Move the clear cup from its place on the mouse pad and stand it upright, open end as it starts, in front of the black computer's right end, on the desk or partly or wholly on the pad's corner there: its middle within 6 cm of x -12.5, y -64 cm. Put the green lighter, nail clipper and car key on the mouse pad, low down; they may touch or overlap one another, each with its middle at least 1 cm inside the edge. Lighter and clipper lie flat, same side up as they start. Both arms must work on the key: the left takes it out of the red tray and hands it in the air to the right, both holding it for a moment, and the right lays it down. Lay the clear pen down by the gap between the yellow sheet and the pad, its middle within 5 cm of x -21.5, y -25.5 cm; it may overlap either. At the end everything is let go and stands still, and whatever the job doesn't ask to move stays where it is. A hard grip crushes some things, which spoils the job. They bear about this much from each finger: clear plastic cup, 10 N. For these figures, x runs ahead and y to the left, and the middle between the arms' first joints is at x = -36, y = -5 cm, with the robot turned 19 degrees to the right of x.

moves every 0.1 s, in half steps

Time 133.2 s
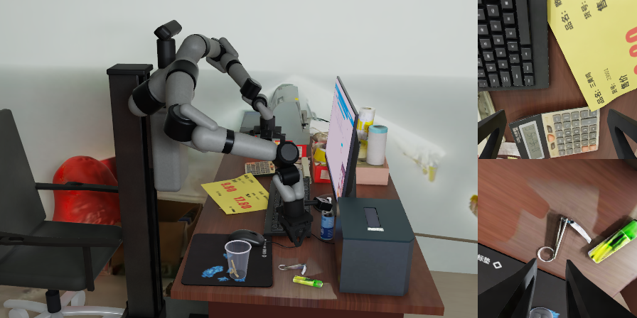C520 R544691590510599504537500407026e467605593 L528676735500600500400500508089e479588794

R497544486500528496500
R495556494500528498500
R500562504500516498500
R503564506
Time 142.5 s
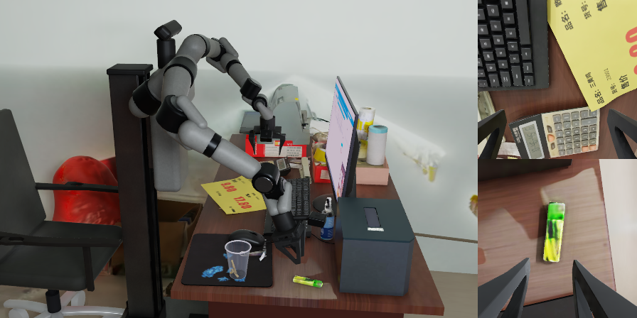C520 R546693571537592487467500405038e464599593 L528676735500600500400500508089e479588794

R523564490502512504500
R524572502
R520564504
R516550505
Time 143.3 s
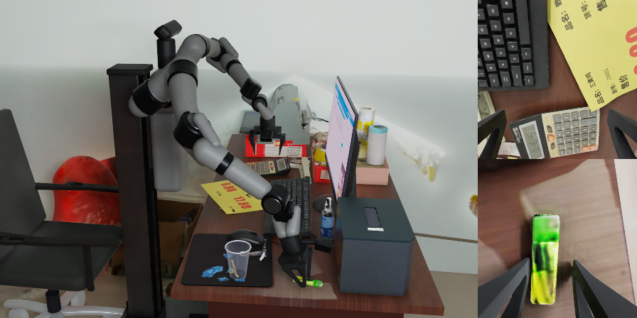C520 R550708569534593486465499406038e473610597 L528676735500600500400500508089e479588794

R506498503
R506498503
R506498503
R504498504
R504498502
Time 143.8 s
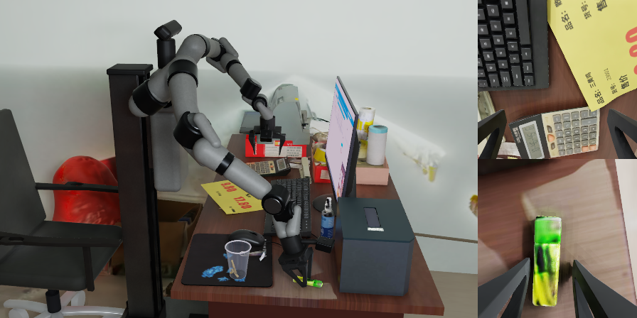C520 R550708569534593486464500407038e473610597 L528676735500600500400500508089e479588794

hold
hold
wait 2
R500498500500500500462
R500498500500500500462
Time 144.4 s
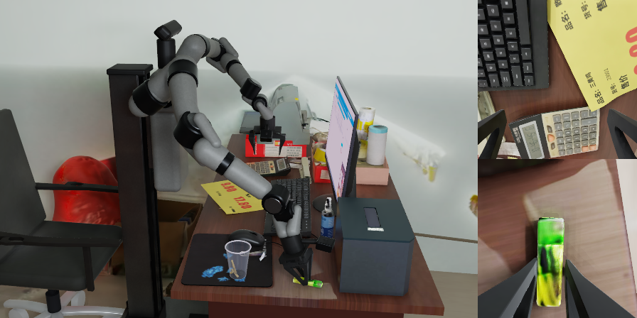C520 R551708570535593487464500407022e473610597 L528676735500600500400500508089e479588794

R500498500500500500476
R498500500500500500480
R498502500500500500480
R498502500500500500480
R489480511
R480458520
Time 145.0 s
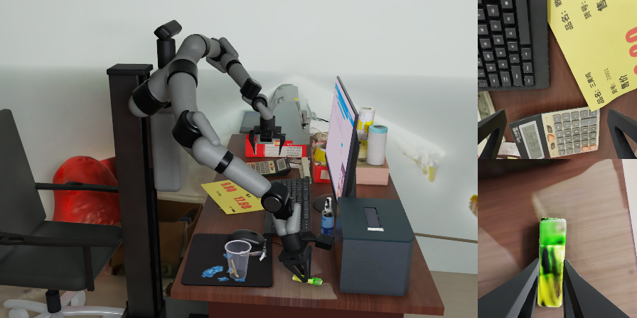C520 R550706573535593488465502406020e471607596 L528676735500600500400500508089e479588794

R449444539
R424438553
R395448566
R390454566
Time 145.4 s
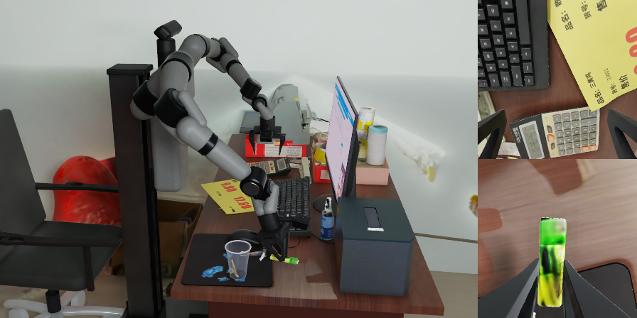C520 R532699586533594489465501406020e461592594 L528676735500600500400500508089e479588794

R397450560496498496490
R405446563495494492490e448408525
R398474545497484492490
R390500524497476494490
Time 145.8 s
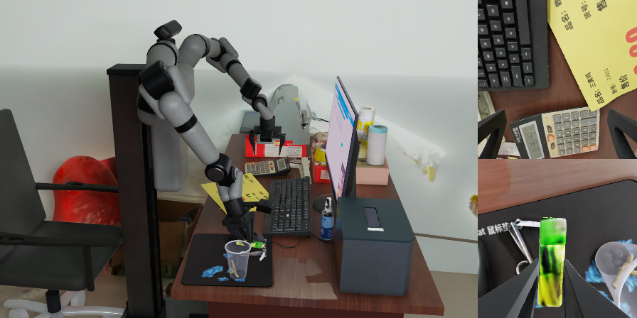C520 R509694597536593490472500404020e452577597 L528676735500600500400500508089e479588794

R391534492500472498490
R395558469500472502490
R436558460500480500490
R463552467500490500490e503534486
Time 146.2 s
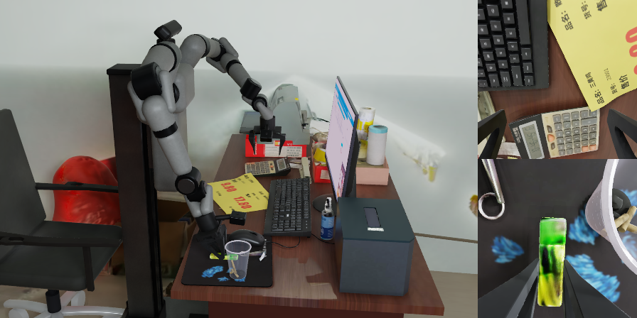C520 R493704592538593496488501401021e446578596 L528676735500600500400500508089e479588794

R484530483e499524488
R486514495
R478506498
R492502499
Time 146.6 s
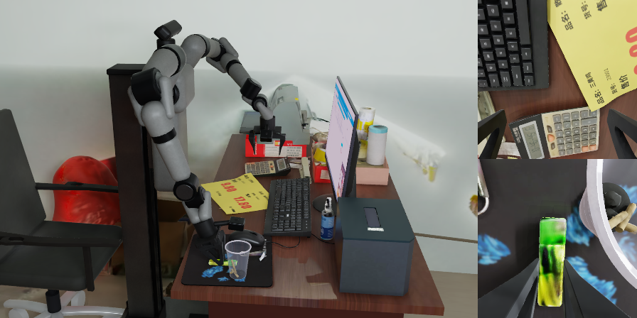C520 R493706591538592496490500401020e447581595 L528676735500600500400500508089e479588794

R496502500
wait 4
R498500500500500500518
R500500500500500500518
R500500500500500500516
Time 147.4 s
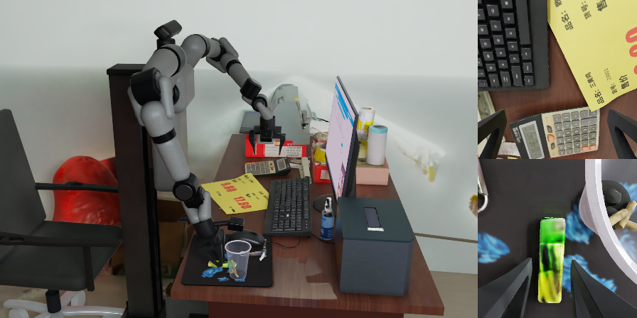C520 R492706591538593496489500401036e446581595 L528676735500600500400500508089e479588794

hold
hold
hold
R492478497498494504540
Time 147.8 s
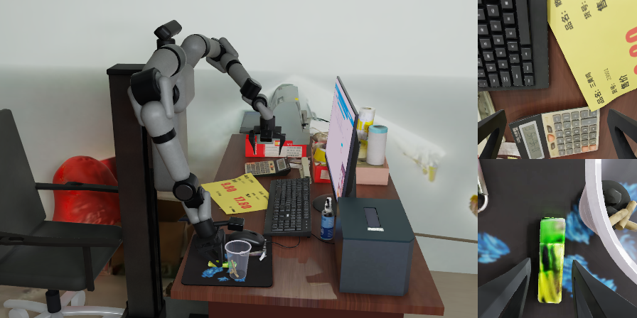C520 R491706591537593497490500400043e445580596 L528676735500600500400500508089e479588794

R483456491499488506540
R479420470495470514540
R480398456492454519520
R515390448490444523509
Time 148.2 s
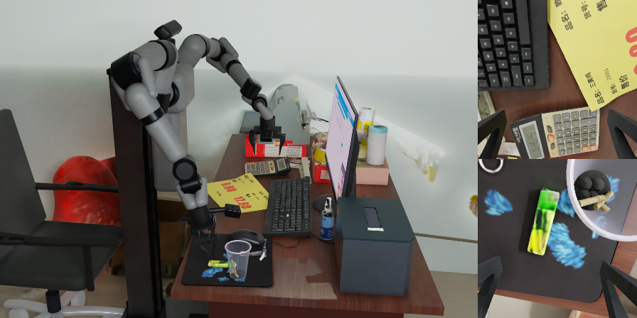C520 R485692586524597502516498401089e435571599 L528676735500600500400500508089e479588794

R544396456490440525500
R585416468490438523500
R608432470488442521500
R587464482492454519500e565504488
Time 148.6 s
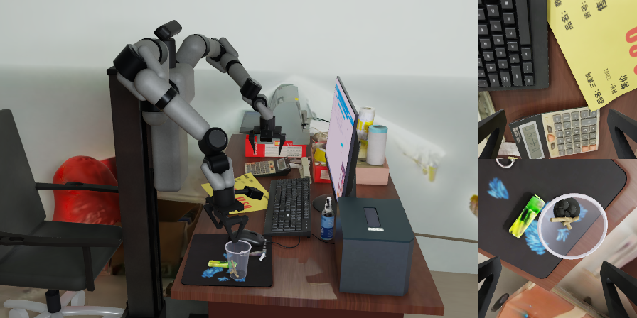C520 R500677579506600502554499416089e437567601 L528676735500600500400500508089e479588794

R561482488493466517500e549510490
R513502491497486512500
R484516497501498510500
R497502494
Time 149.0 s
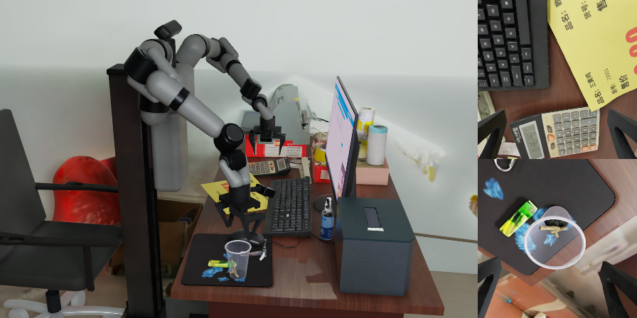C520 R505677579500600501563501422089e443569599 L528676735500600500400500508089e479588794

R502498496
R502496498
R504496498
R504498498
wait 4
R498520496
R496540496
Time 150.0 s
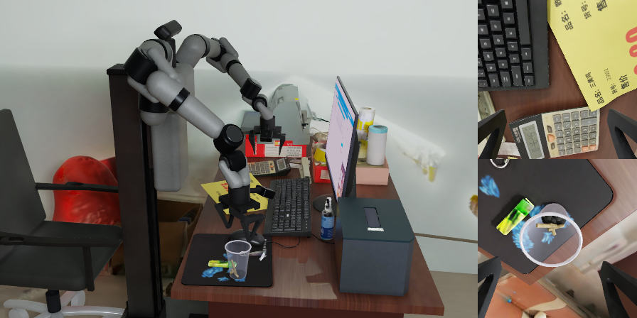C520 R504678577500600500562500422089e444569599 L528676735500600500400500508089e479588794

R496556500
R501560508
R505550506
R504540504
